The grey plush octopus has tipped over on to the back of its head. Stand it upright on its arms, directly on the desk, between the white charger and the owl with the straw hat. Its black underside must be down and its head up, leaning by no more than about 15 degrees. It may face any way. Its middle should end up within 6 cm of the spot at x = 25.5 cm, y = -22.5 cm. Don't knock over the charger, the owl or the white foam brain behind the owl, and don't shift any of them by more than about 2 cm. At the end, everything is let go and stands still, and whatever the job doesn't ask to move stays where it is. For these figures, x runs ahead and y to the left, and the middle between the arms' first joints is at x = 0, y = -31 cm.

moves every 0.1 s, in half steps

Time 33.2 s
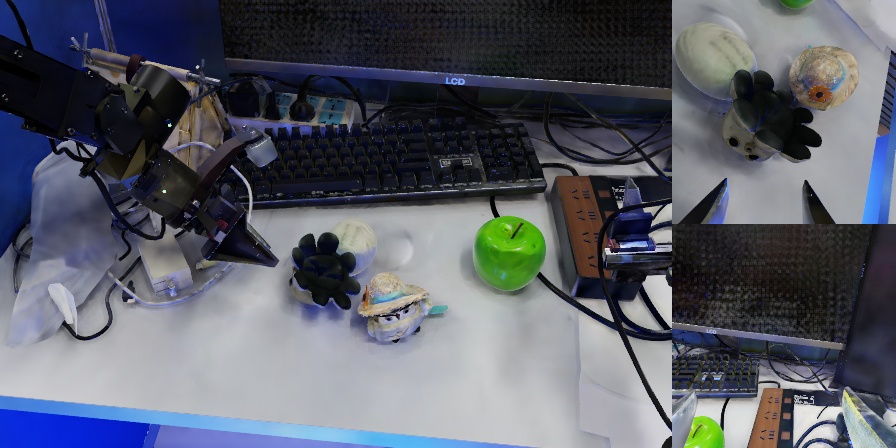C541 R574587366502491600599488497088 L483624379572569496537456418042

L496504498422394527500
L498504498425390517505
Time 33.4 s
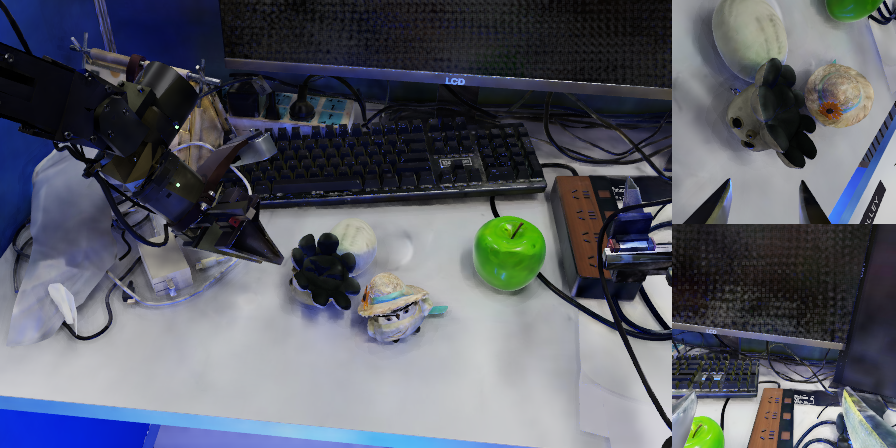C541 R574587366502491600599488497088 L483625378568574500563443447039

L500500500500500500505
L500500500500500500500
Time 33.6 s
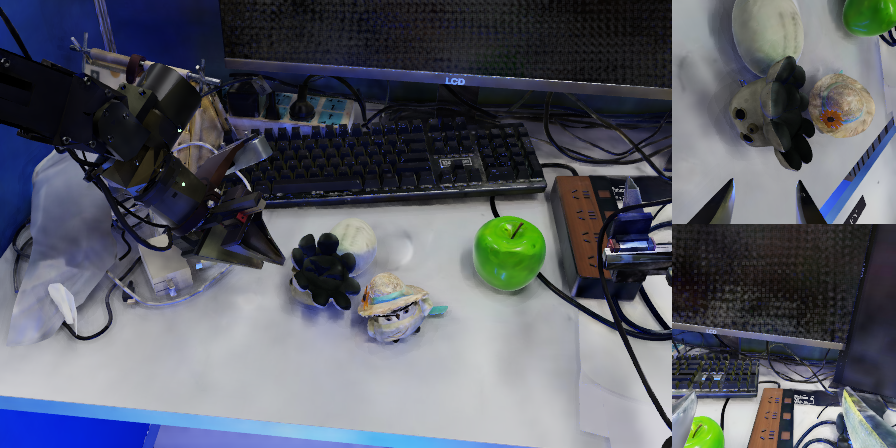C541 R574587366502491600599488497088 L483625377567574500565440453036

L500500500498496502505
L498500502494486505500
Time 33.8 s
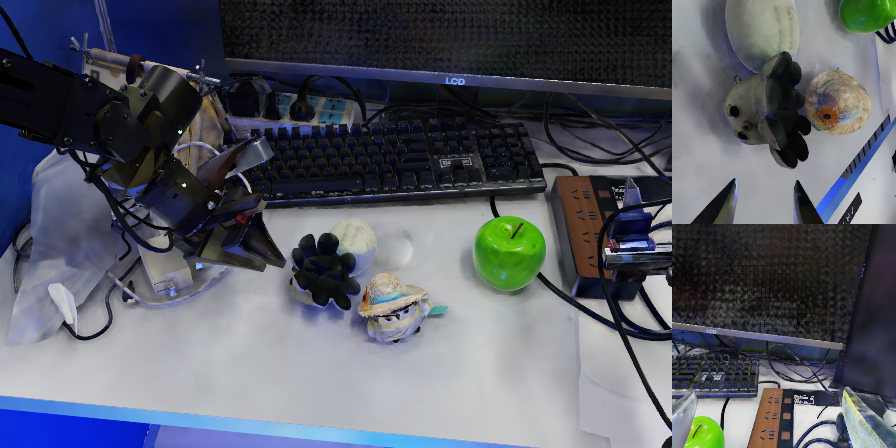C541 R574587366502491600599488497088 L484625376568574499566439456033

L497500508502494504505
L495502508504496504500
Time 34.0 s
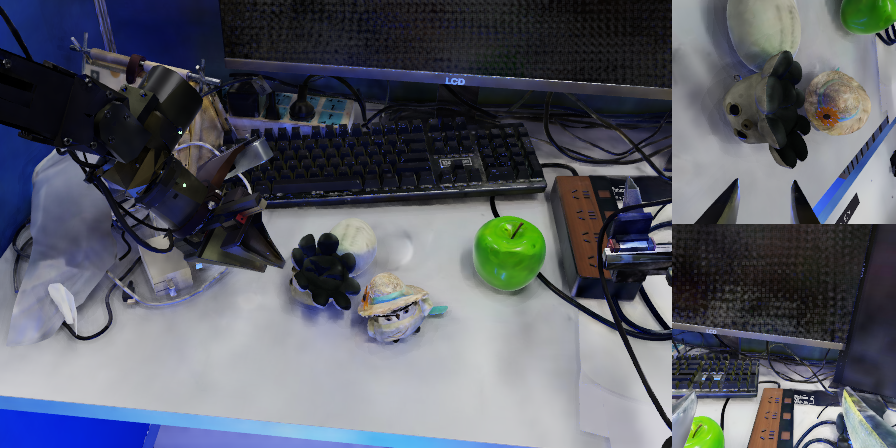C541 R574587366502491600599488497088 L484625376568574499566438457030

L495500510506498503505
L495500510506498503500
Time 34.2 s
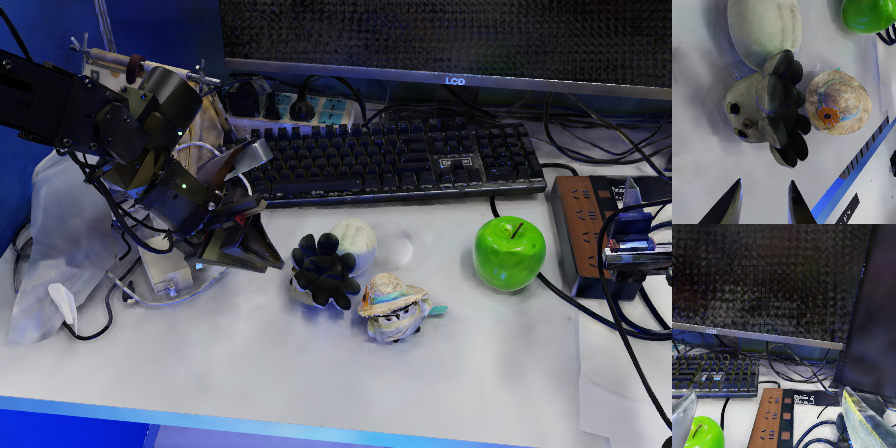C541 R574587366502491600599488497088 L483625376568574498566438457027

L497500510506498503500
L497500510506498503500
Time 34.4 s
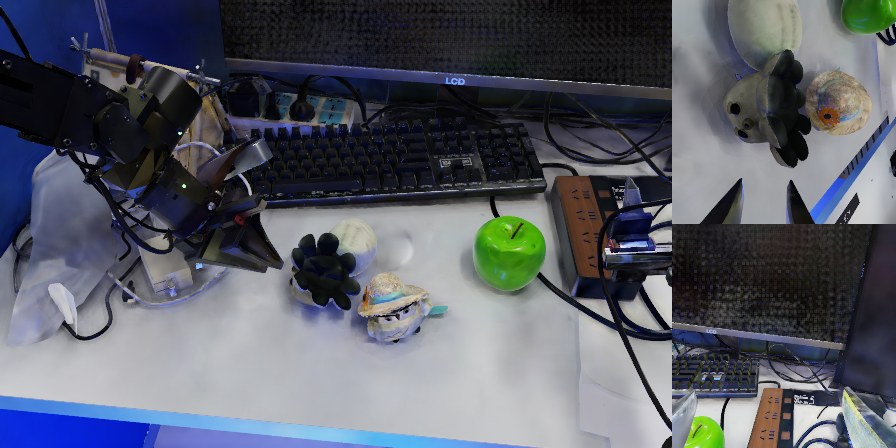C541 R574587366502491600599488497088 L483625376568574499566438457026

L497500510506498503500
L493500513514508503540
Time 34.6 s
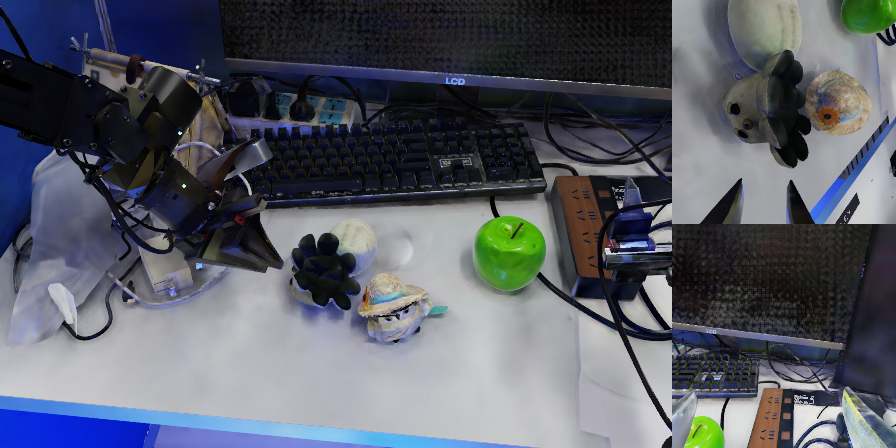C541 R574587366502491600599488497088 L483625376568574499566439456033

L489500515522518502540
L484500522541542492540
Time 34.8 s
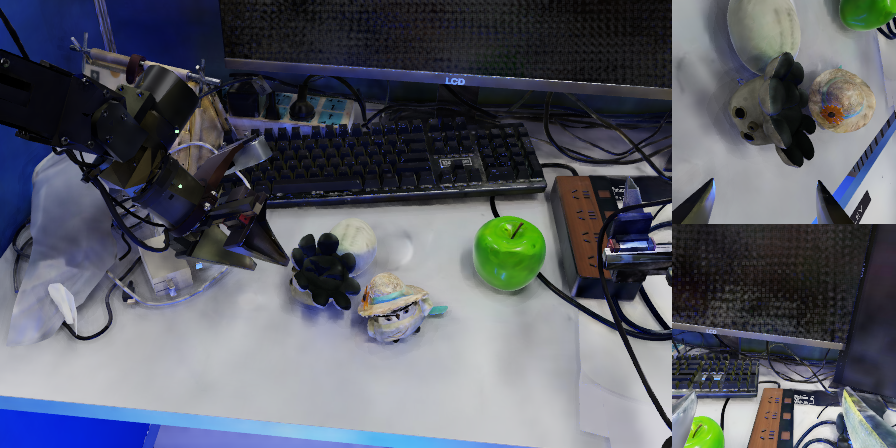C541 R574587366502491600599488497088 L482625377568573500562442447065

L482502524555564485529
L486506523568576474517
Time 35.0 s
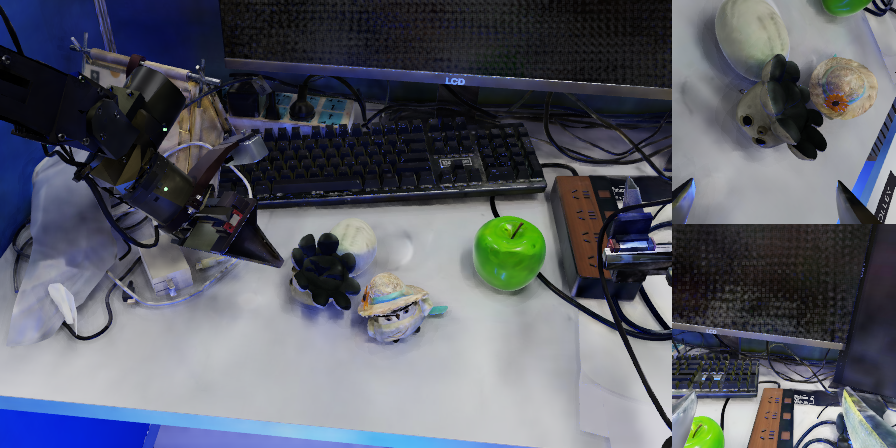C541 R574587366502491600599488497088 L480626380572570498547449427085

L492506523575582463506
L502510522581582457500
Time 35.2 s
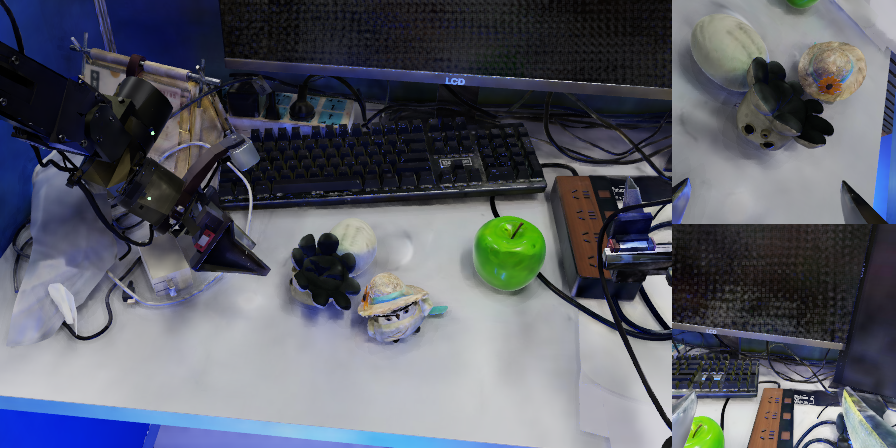C541 R574587366502491600599488497088 L479627382578562493521463410087

L510510521584578452500
L518512519574564453500
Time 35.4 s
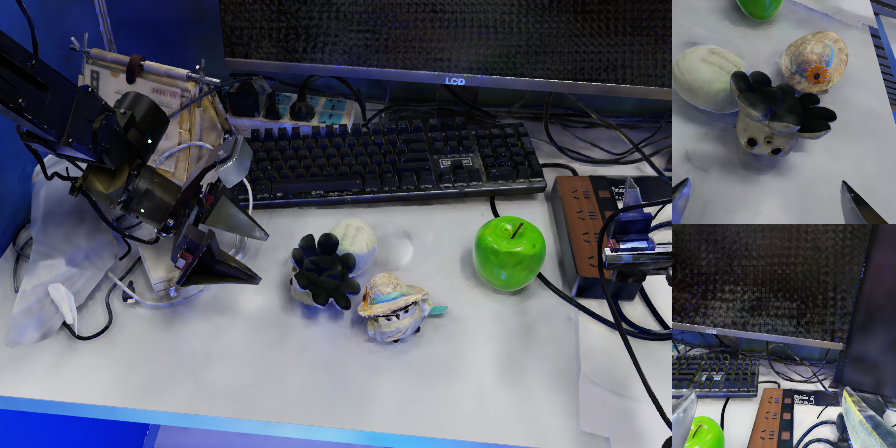C541 R574587366502491600599488497088 L481629384585552488495484401087

L520512518560550455500
L517508513535532467500
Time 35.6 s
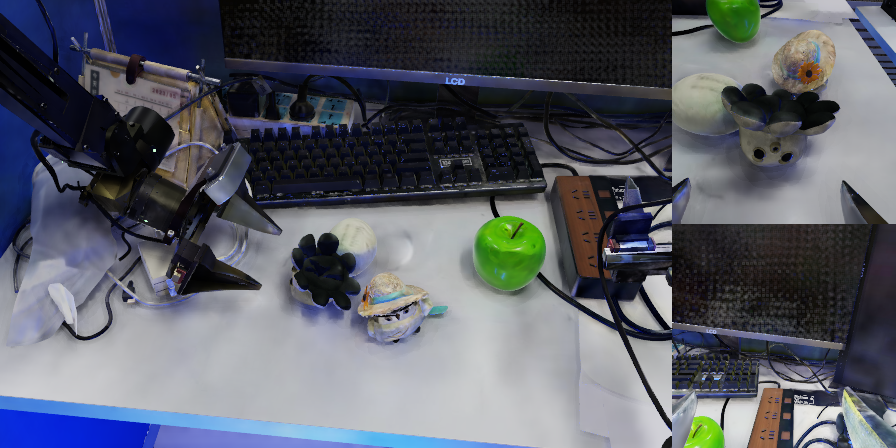C541 R574587366502491600599488497088 L483631386589543483481501402087

L513504507518518476500
L506498501507508487500
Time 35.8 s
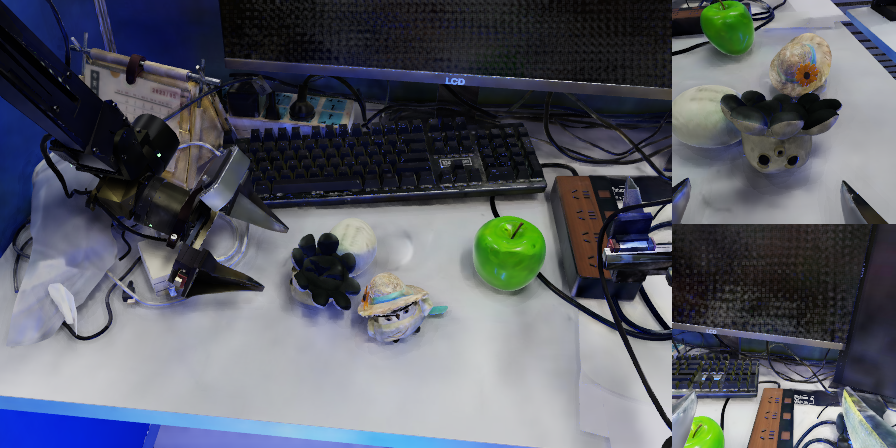C541 R574587366502491600599488497088 L484631386590539481476507403087

L502498500501504494500
hold
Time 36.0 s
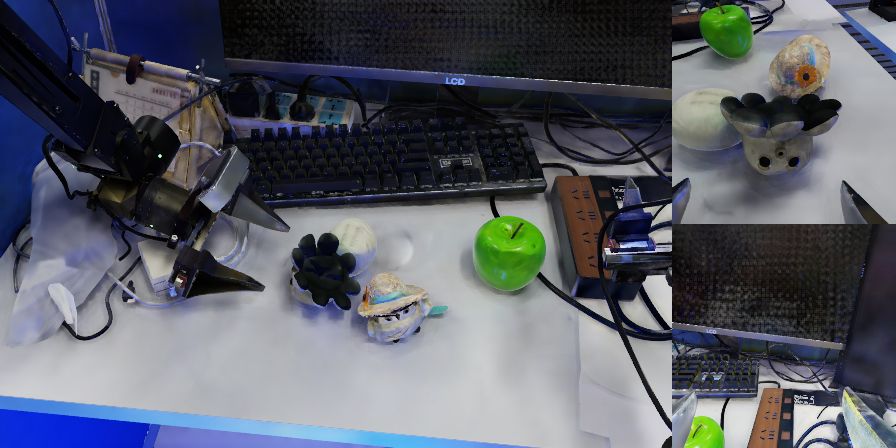C541 R574587366502491600599488497088 L484631387590538480475509403087

hold
hold
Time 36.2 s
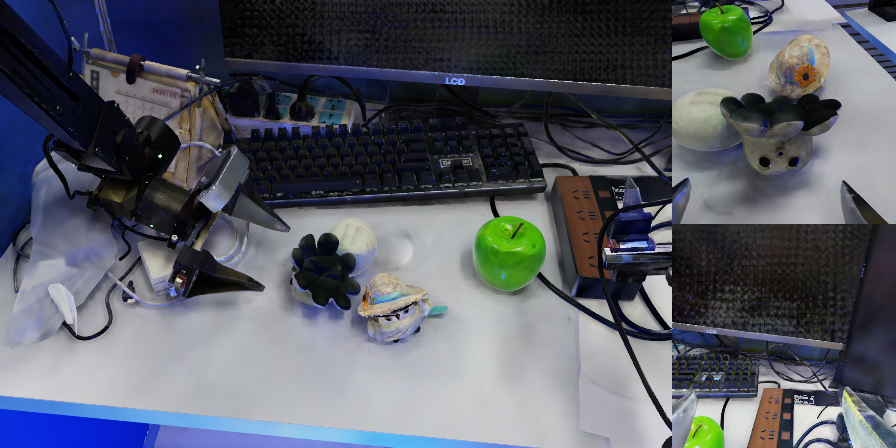C541 R574587366501491600599488497088 L484631386590538480475508403087

hold
hold
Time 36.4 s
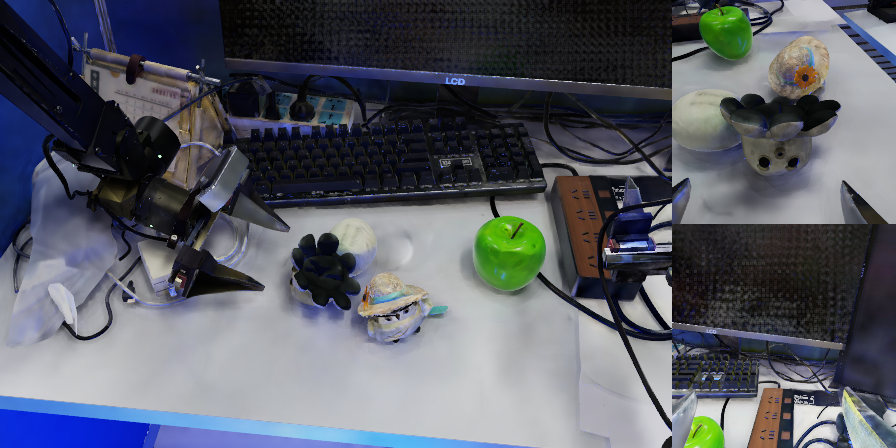C541 R574587366501491600599488497088 L484631386591537480475508403087

hold
L507502489502494500500
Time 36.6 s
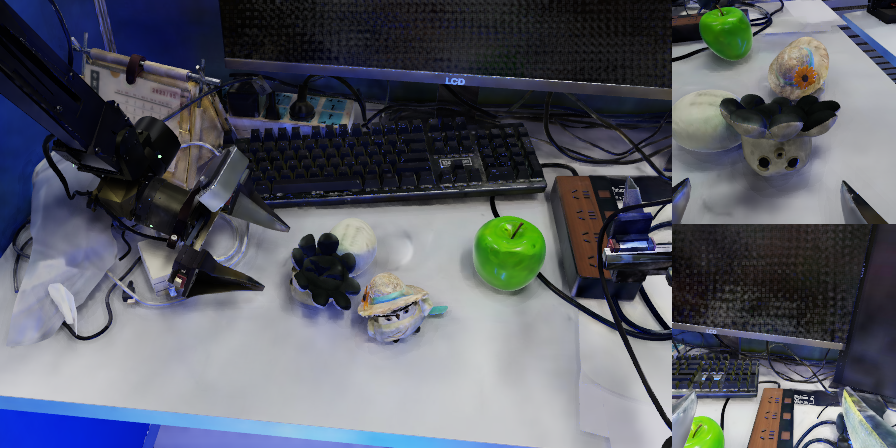C541 R574587366501491600599488497088 L484631386591537480476508403087

L514504481504488500500
L522504482510480499500
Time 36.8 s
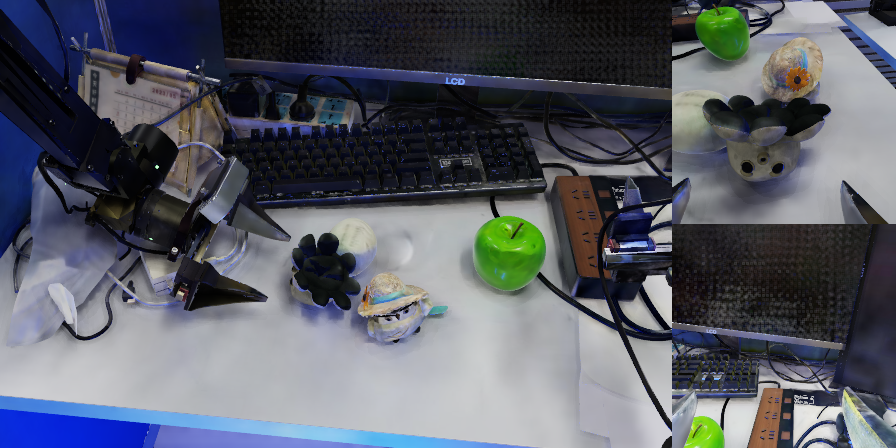C541 R574587366501491600599488497088 L485632383592536484479509403087

L525504492516472501500
L530508503516464501489
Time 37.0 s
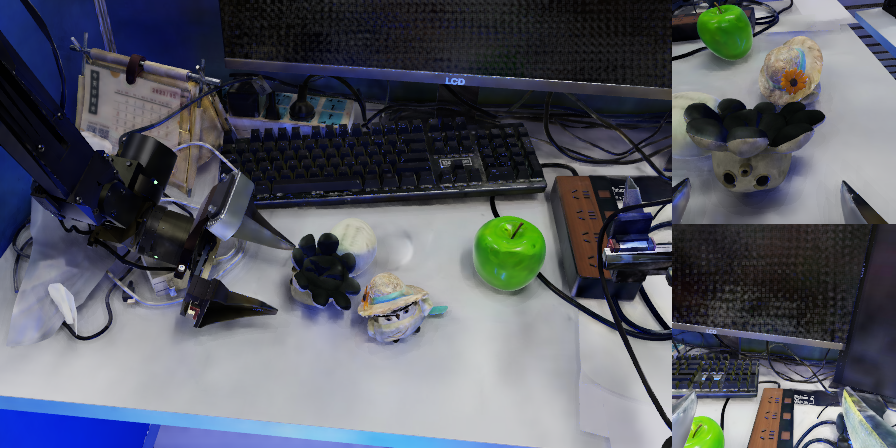C541 R574587366501491600599488497088 L487633380593537492487512402085

L533504513518460500489
L536504521516464499493
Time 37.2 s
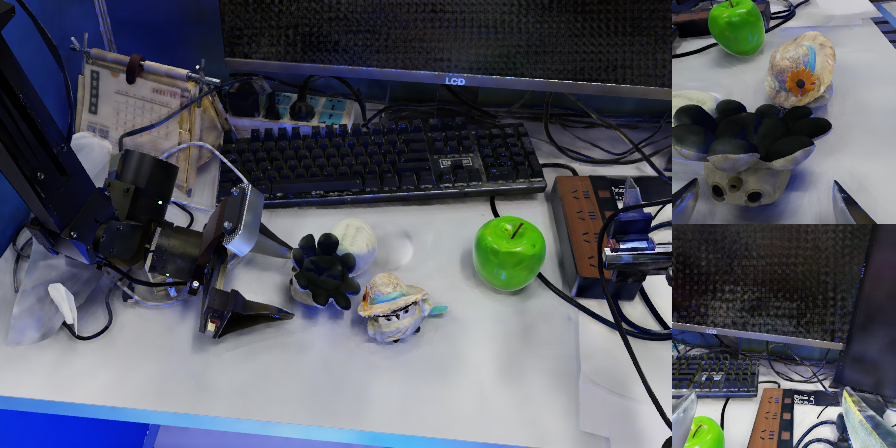C541 R574587366501491600599488497088 L490635380593537503496516401077

L538504525514470497500
L536506523510480499500
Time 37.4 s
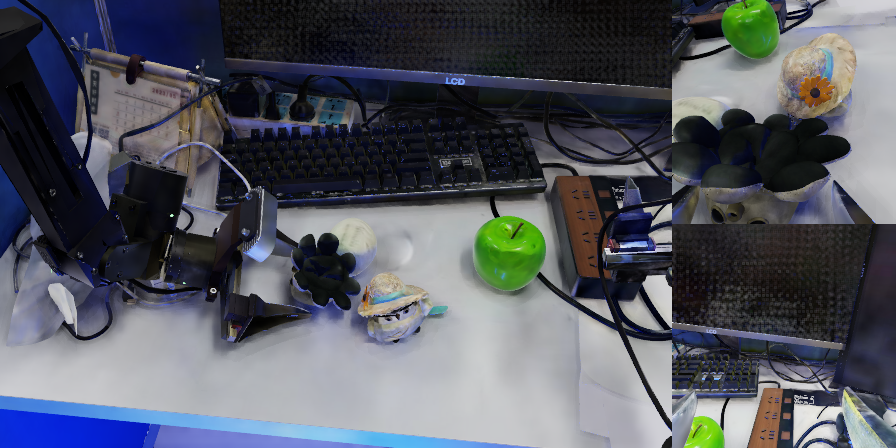C541 R574587366502491600599488497088 L494636381592537510503519402077

L532508519506488499500
L522504518504492500500
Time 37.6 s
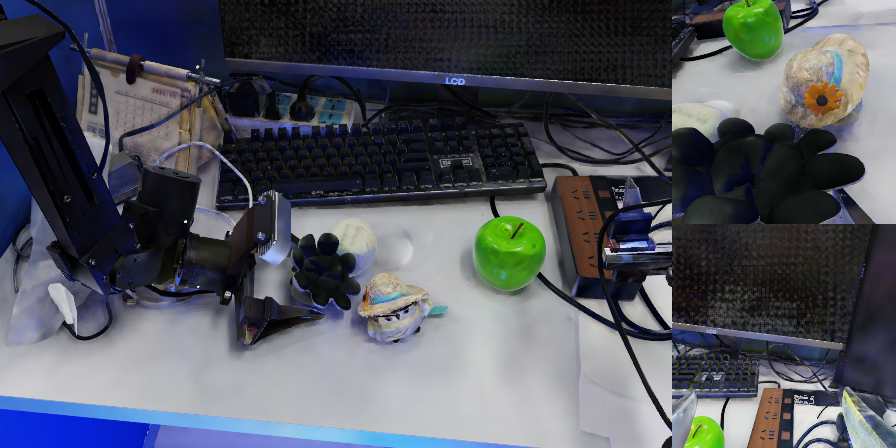C541 R574587366502491600599488497088 L497637381592537512504520402077

L513502515504494500500
L505498512504494500460
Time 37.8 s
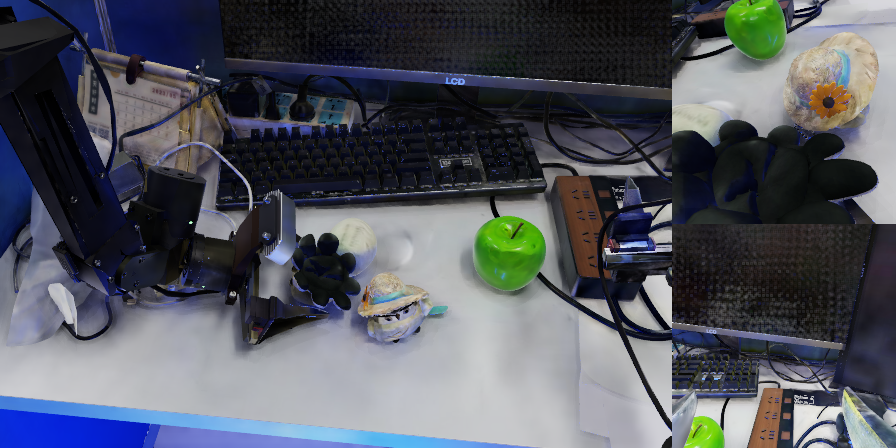C541 R574587366502491600599488497088 L498637382592537512505520402070

L503498510504494500460
L501498510504494500463
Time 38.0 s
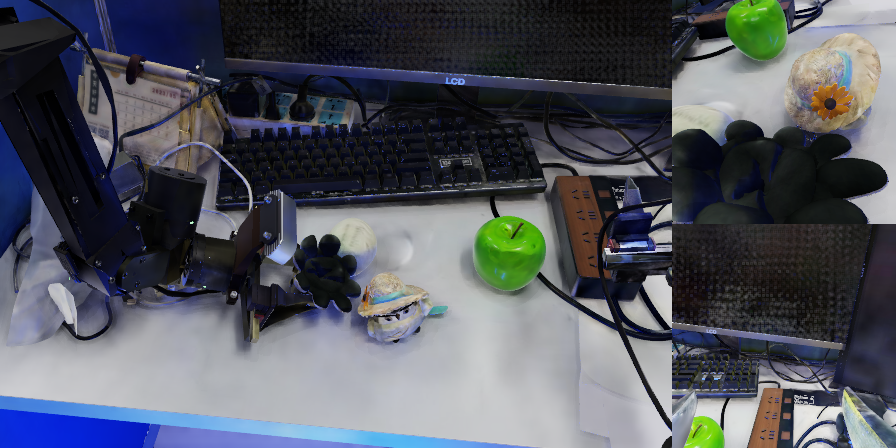C541 R574587366501491600599488497088 L498637382592536513505520402048

L501498508502496500478
L501498508502496502478
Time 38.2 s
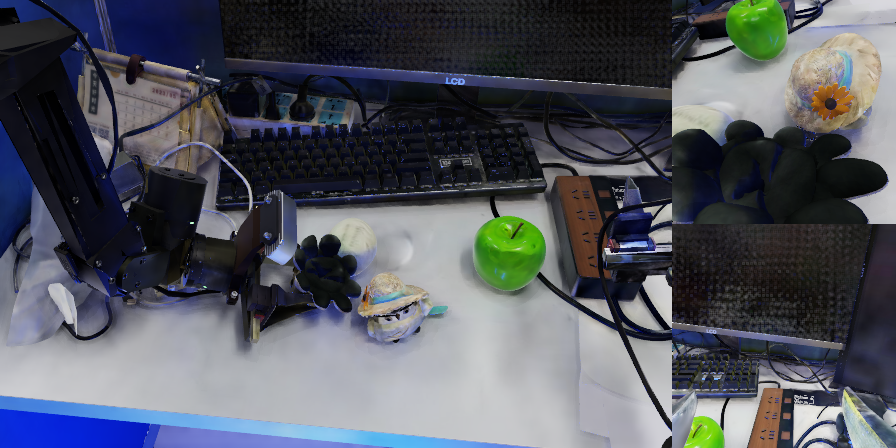C541 R574587366502491600599488497088 L498637382592536513505520402048

L501498508502496502478
L499498508
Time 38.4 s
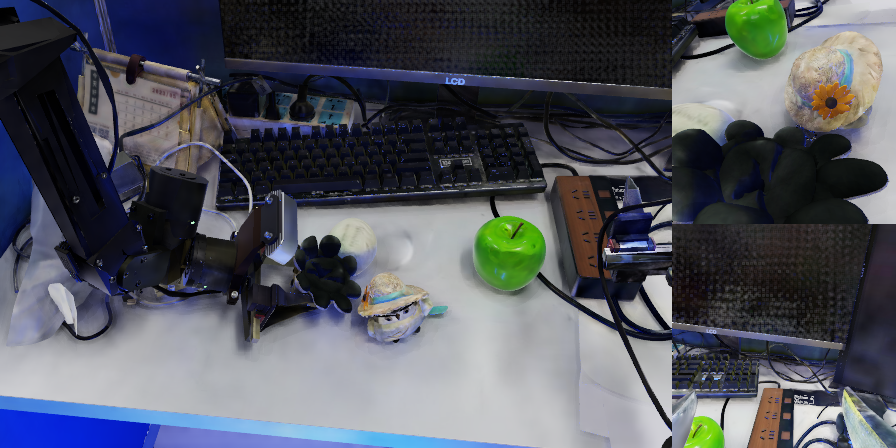C541 R574587366502491600599488497088 L498637382592537512505520402048

L499496508504496500490
L501496506504496500490
L501496506504496500490
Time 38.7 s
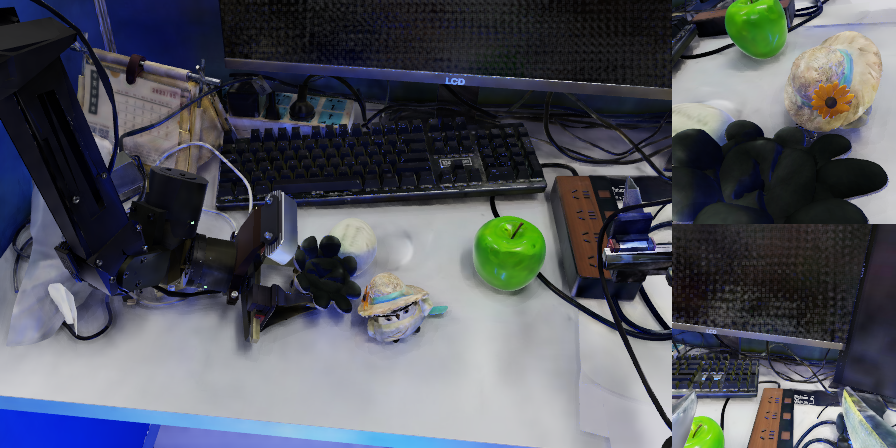C541 R574587366501491600599488497088 L498637382592537512505520402048

L501496508504496500490
L501496508504496500490
L501496508504496500490
L501496508504496500490
L501496508504496500490
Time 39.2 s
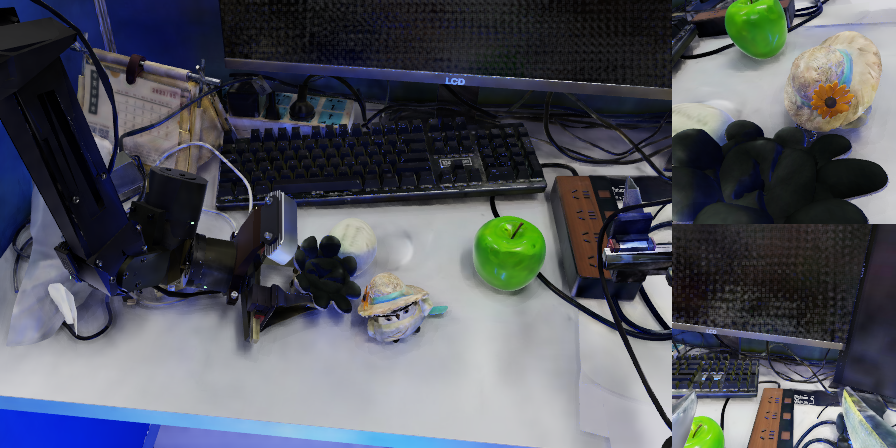C541 R574587366501491600599488497088 L498637382592537513505520402048

L501496508504496500490
L501496506
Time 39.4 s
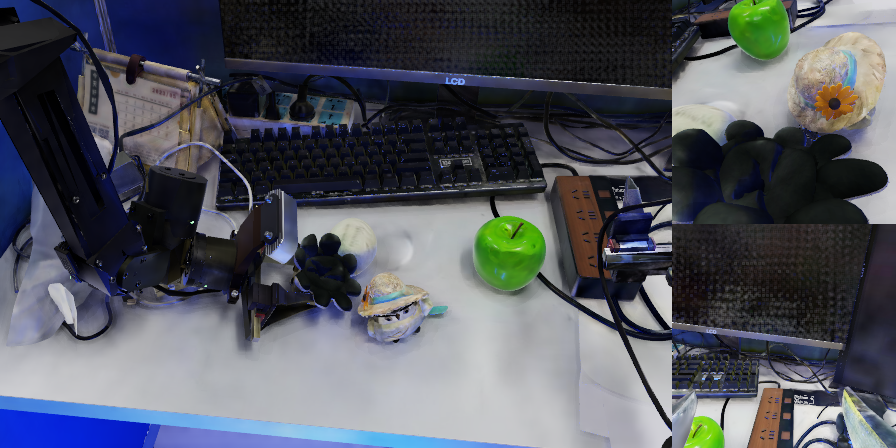C541 R574587366501491600599488497088 L498637383592536514506521402048

L500498504
hold
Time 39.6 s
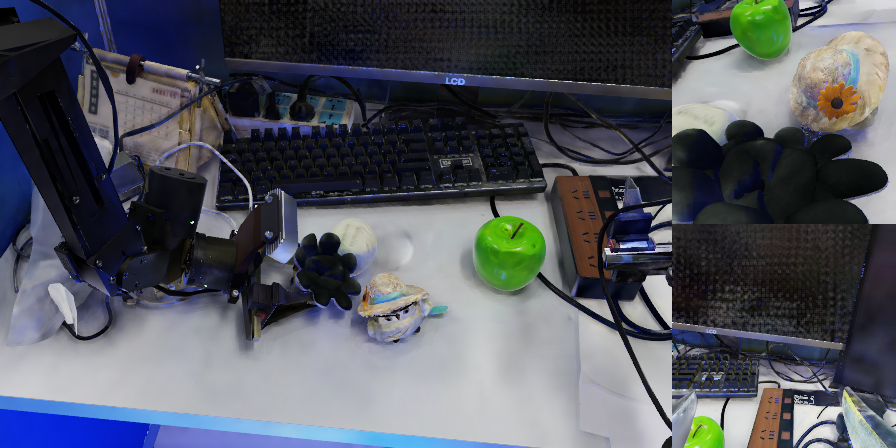C541 R574587366501491600599488497088 L498637383592537514507521402048

hold
L496490500502498500505
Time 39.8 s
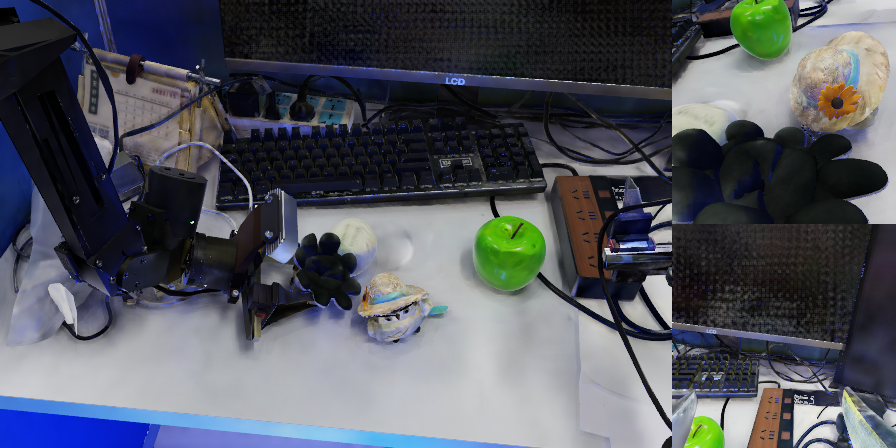C541 R574587366501491600599488497088 L498637383592537514507521402048

L490482499
L482466496491494509500
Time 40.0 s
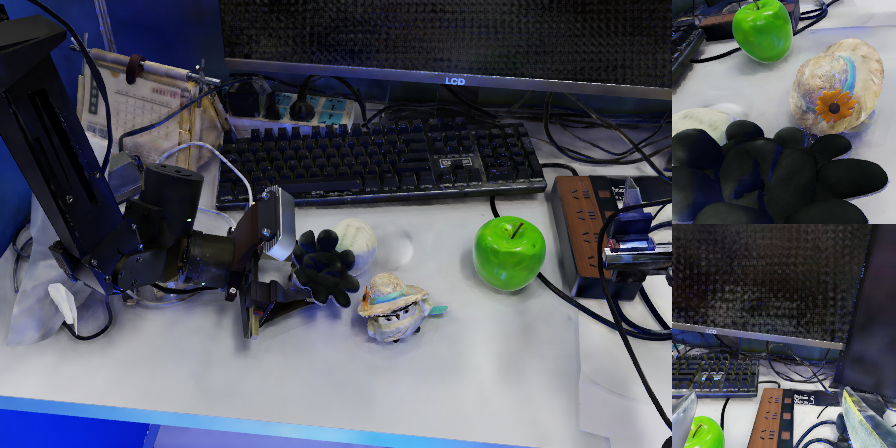C541 R574587366501491600599488497088 L497634383592537515508521403048

L473458492479490516500
L469458489452474522500
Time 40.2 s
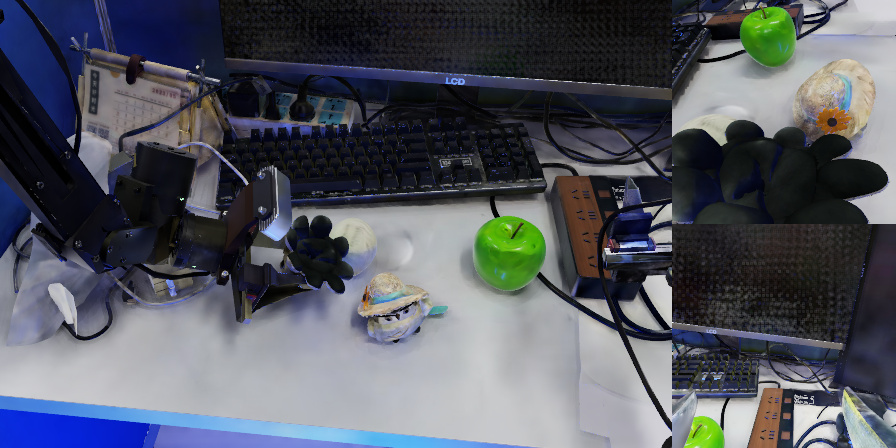C541 R574587366501491600599488497088 L495629382589542516511514402048

L467466487428460526500
L469478485404438523500
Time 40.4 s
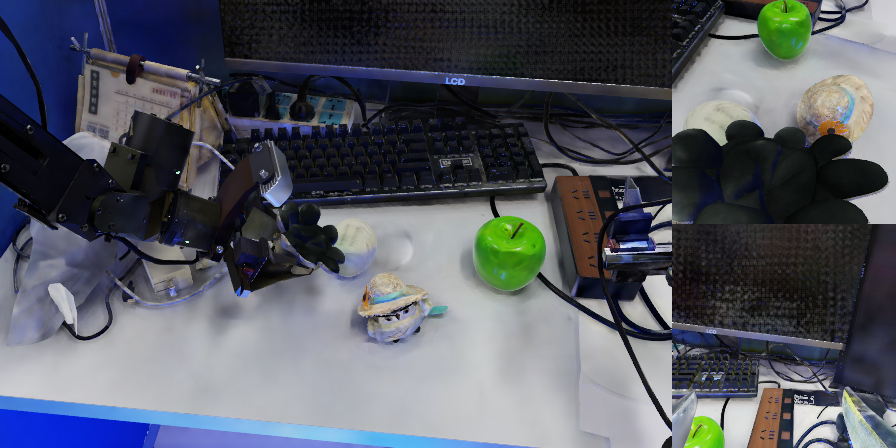C541 R574587366501491600599488497088 L492625382583552518525493403048

L470492481391422520500
L472504482389410512500
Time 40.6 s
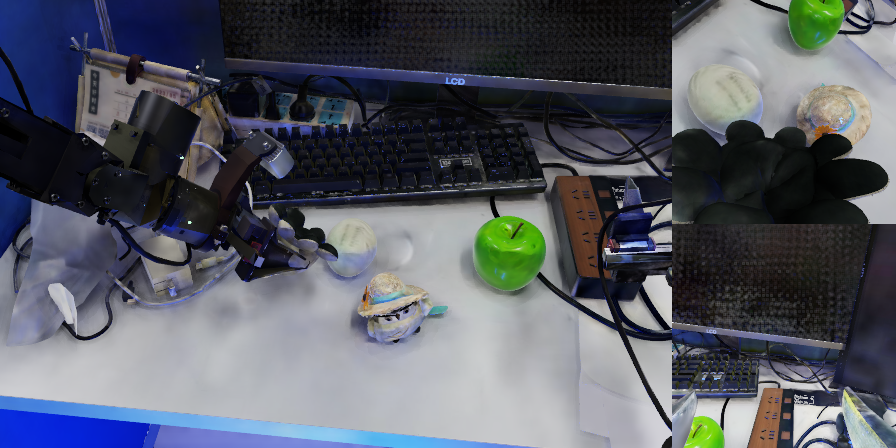C541 R574587366501491600599488497088 L489624380576563518548466419048

L477506486394404507500
L481506486399400493500
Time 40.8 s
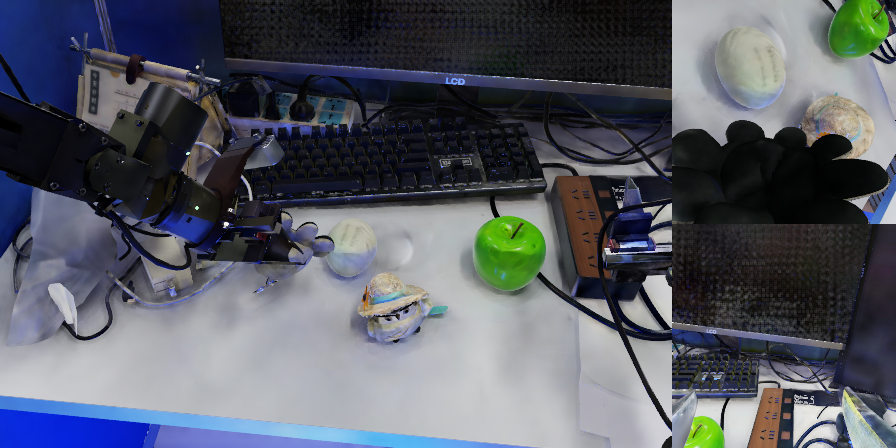C541 R574587366501491600599488497088 L488625378569570519568445452048

L485502487404396482500
L491500491408394476500
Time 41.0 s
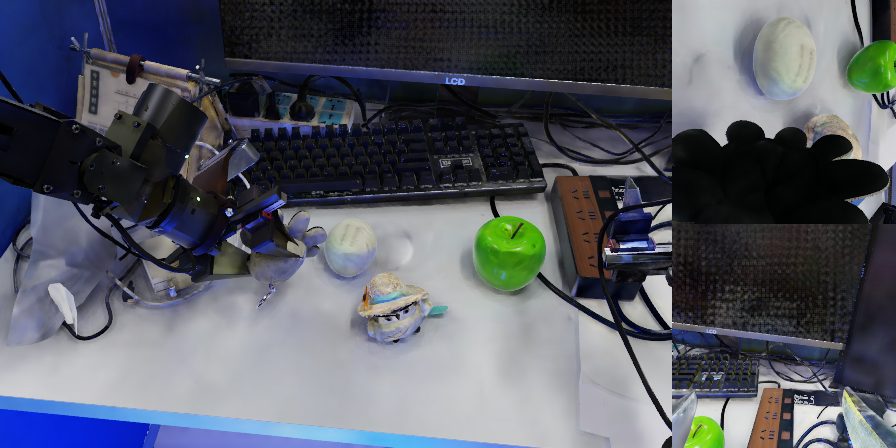C541 R574587366501491600599488497088 L487625377567571521574433494048

L493500495409394472500
L496500498413394470500
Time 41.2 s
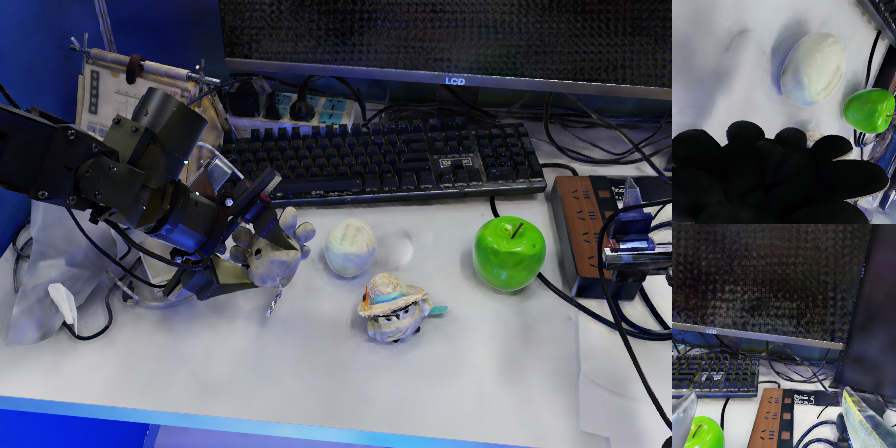C541 R574587366501491600599488497088 L486625376566572522563431536048

L498498502415394467500
L500498504416396463500
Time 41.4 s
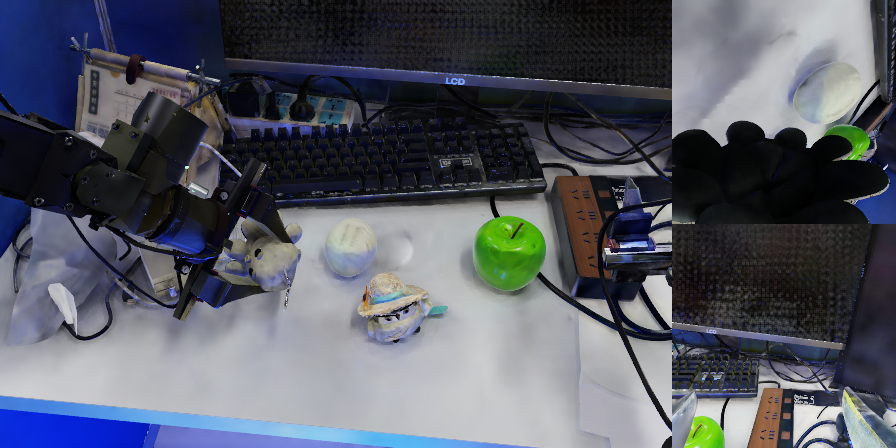C541 R574587366501491600599488497088 L486625376565572525539440570048

L498500504416396463500
L498508504416400463500
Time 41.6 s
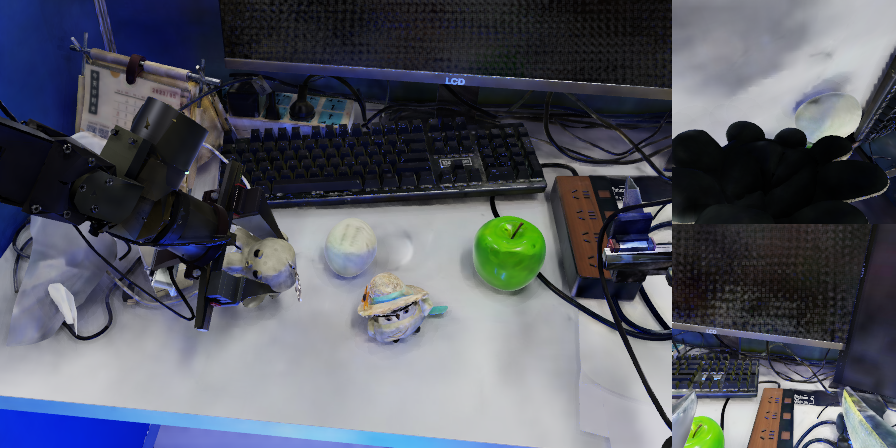C541 R574587366501491600599488497088 L486625376565571527508458590048

L500512504418404461500
L500520504431420466500
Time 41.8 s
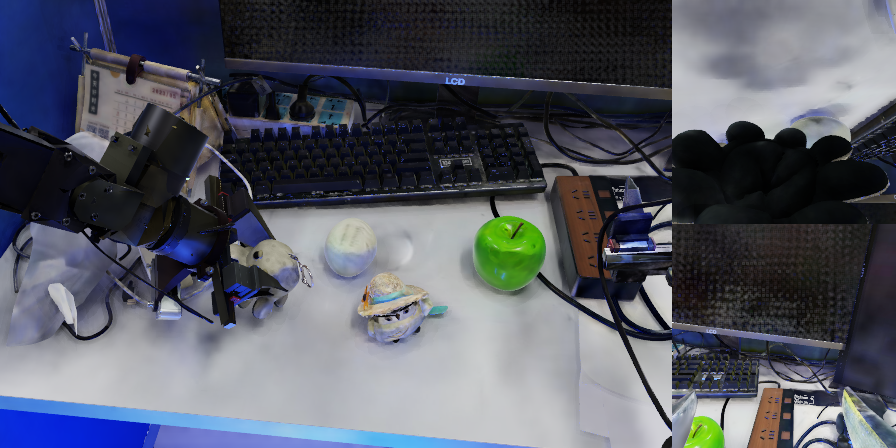C541 R574587366501491600599488497088 L487626376565571529477482596048

L500524504443436473500
L498522504464460483500
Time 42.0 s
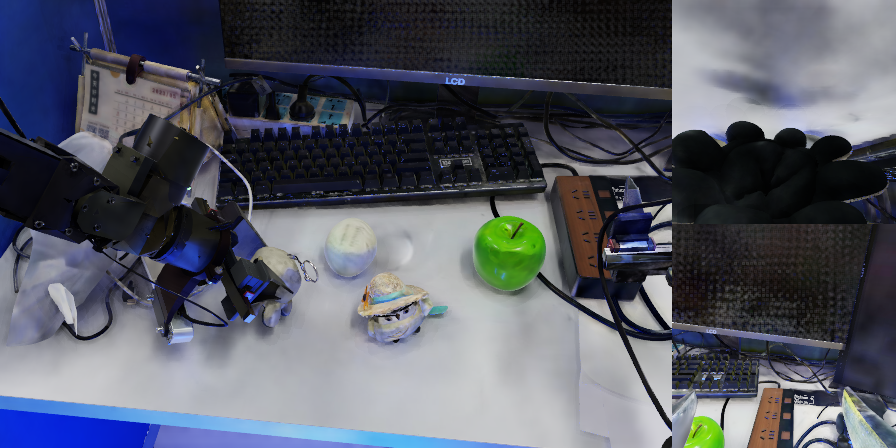C541 R574587366501491600599488497088 L487629376565570529460499592048

L500520504479476490500
L500516502492488497500
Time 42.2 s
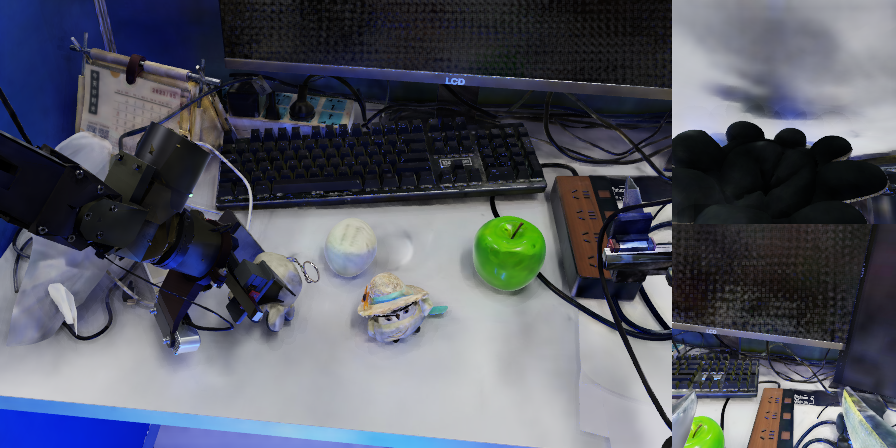C541 R574587366501491600599488497088 L487630376565570529454505589048

L500512500
L498506502
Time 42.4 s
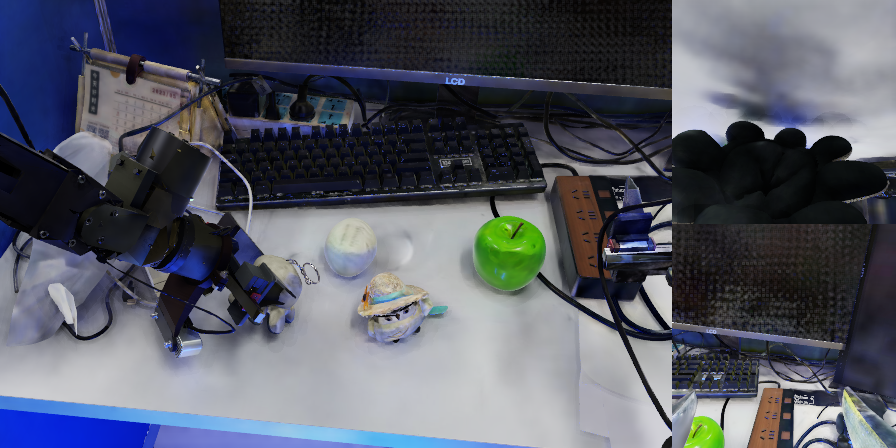C541 R574587366501491600599488497088 L487631376564570530453505588048

hold
hold
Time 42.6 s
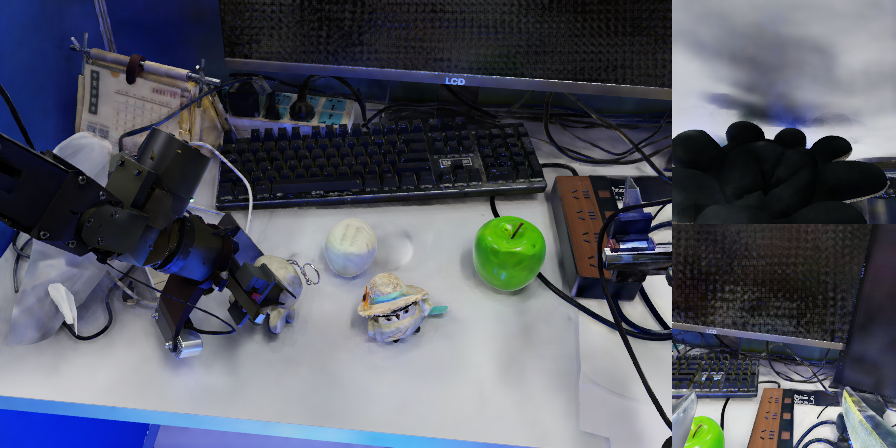C541 R574587366501491600599488497088 L487631376564570530453505588048

hold
L498508498
L496512498
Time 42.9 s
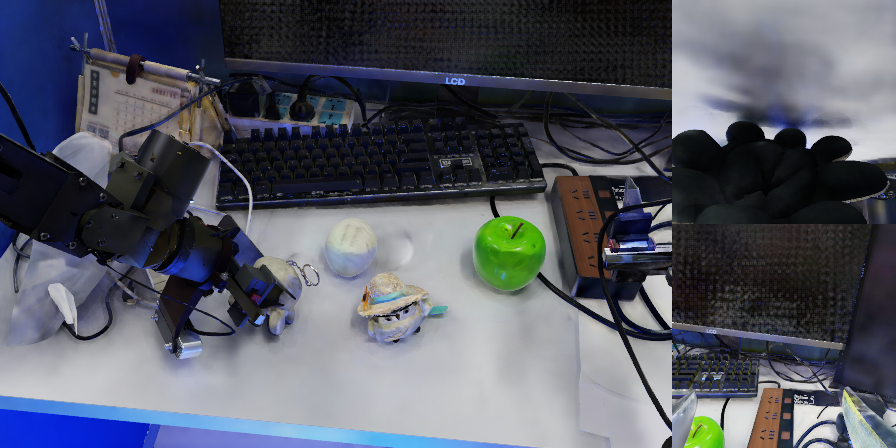C541 R574587366501491600599488497088 L487632376564570530453505588048

L490512495
L483510491
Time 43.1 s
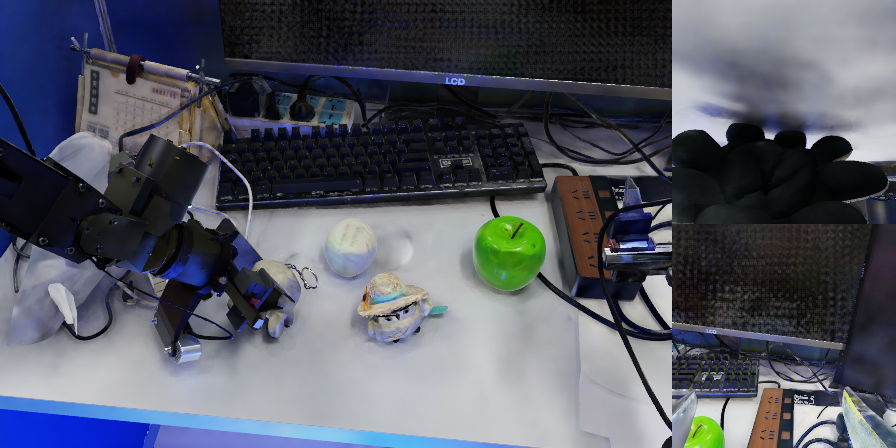C541 R574587366501491600599488497088 L486633376565570531453505588048

L487508493498502500525
L492506495498502502524
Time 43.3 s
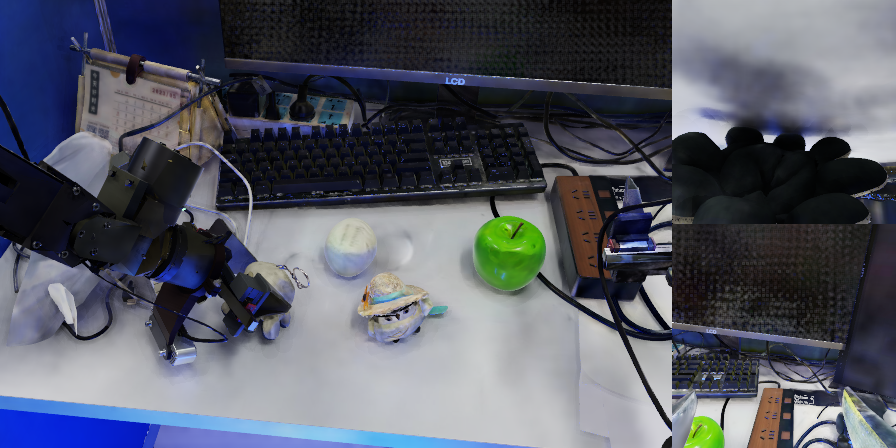C541 R574587366501491600599488497088 L485633376565570531452505588063

L498504496498502502515
L498504496
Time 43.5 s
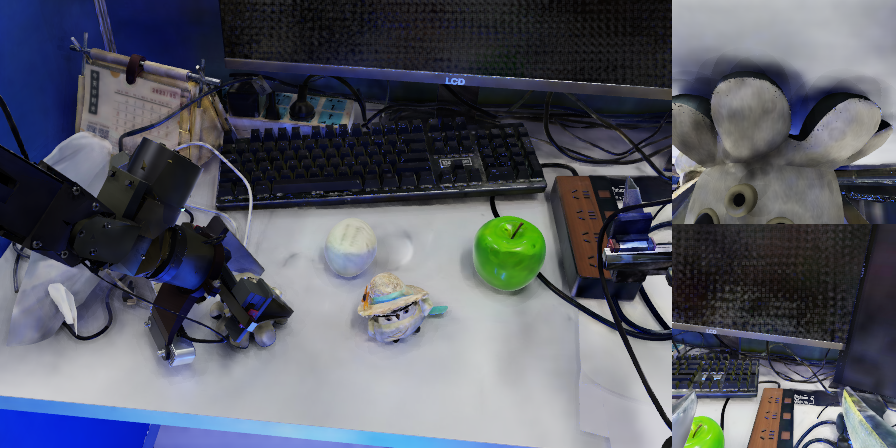C541 R574587366501491600599488497088 L485633375564570530453505588071

L498502496
L500502496
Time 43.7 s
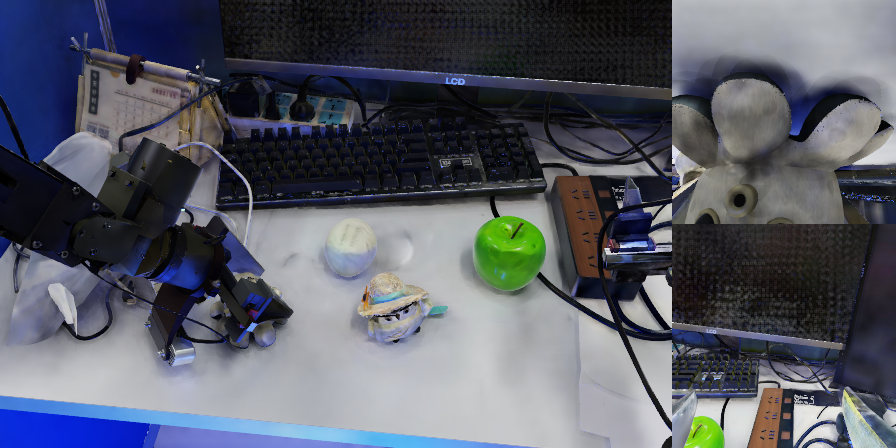C541 R574587366501491600599488497088 L485633375564570530453506588071

L500502496
L489484491500502500516
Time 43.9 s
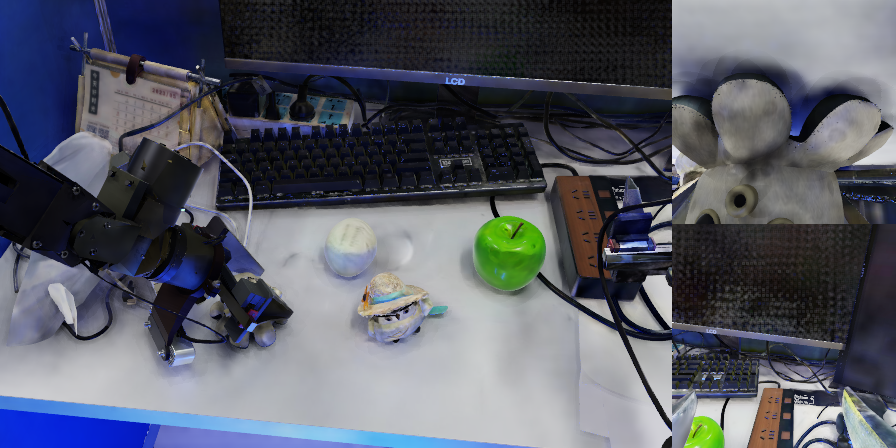C541 R574587366501491600599488497088 L484633375564570530453505588075

L479468488500500500516
L464440477498502500509
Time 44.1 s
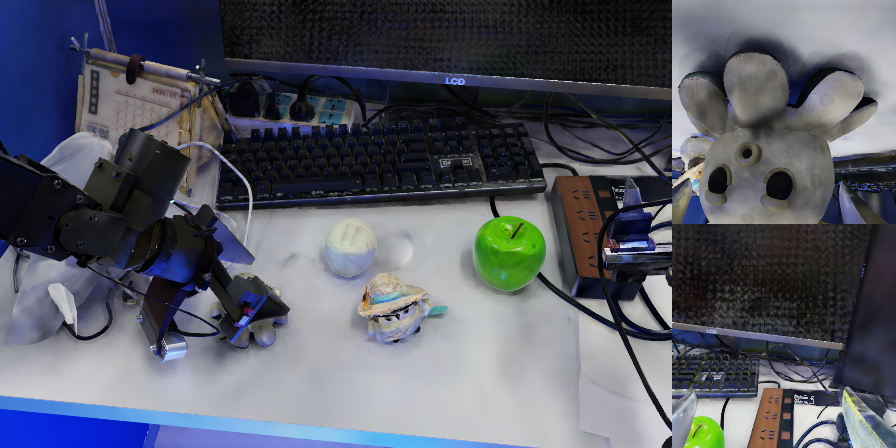C541 R574587366501491600599488497088 L482628374565569532452505588087

L453426470
L455424468
